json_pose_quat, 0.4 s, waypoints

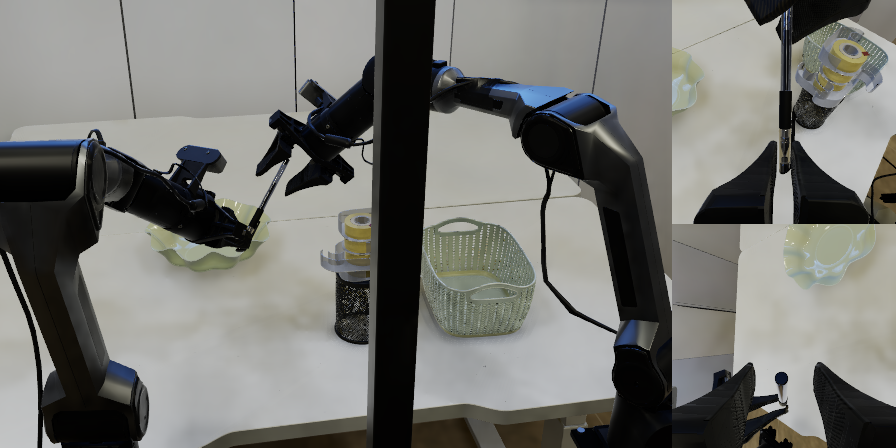R 366 92 250, 25 69 -68, 11 -72 -69, 45. L 296 152 192, 44 -64 -64, -73 -66 16, 10. Camera -709 145 737, 88 -11 -47, -12 -99 0
{"right": {"position": [0.366, 0.092, 0.250], "rotation": [0.374, -0.917, -0.003, -0.135], "gripper": 0.045}, "left": {"position": [0.296, 0.152, 0.192], "rotation": [0.236, 0.839, -0.337, 0.356], "gripper": 0.010}}

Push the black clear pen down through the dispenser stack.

{"right": {"position": [0.365, 0.095, 0.249], "rotation": [0.372, -0.918, -0.008, -0.137], "gripper": 0.000}, "left": {"rotation": [0.235, 0.839, -0.337, 0.357], "gripper": 0.000}}
